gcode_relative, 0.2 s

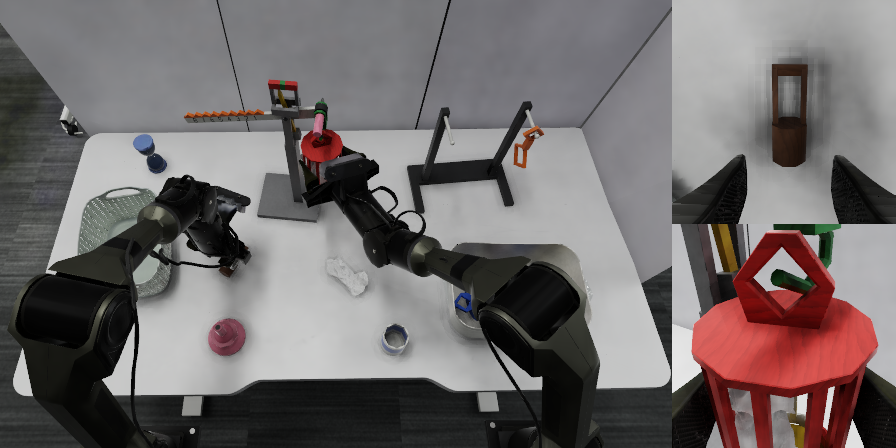R 480 34 190, 86 48 -16, 49 -87 1, 70. L 341 229 65, -1 0 -100, -47 -88 0, 47. Camera -1 11 857, 46 0 -89, -1 -100 0

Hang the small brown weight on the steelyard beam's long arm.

T1 G91 G1 X6.6 Y-0.4 Z-3.4 A0.0 B0.0 C0.0 S29.6
T2 G91 G1 X0.0 Y0.0 Z0.0 A0.0 B0.0 C0.0 S48.0
